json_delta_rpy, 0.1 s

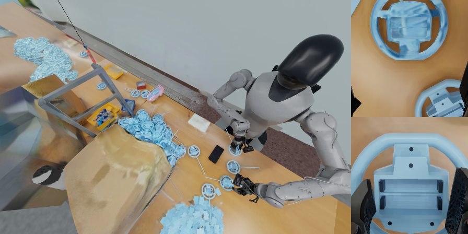R 227 77 76, 23 45 -86, 89 -45 0, 56. L 455 212 142, 14 -48 -87, -96 -28 0, 79. Camera 810 -7 1143, -33 -39 -86, -76 65 0

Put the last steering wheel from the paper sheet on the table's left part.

{"right": {"position": {"x": -2.2, "y": 2.8, "z": -7.2}, "rotation": {"roll": -0.1, "pitch": 0.2, "yaw": 0.1}, "grip": 0.13}}
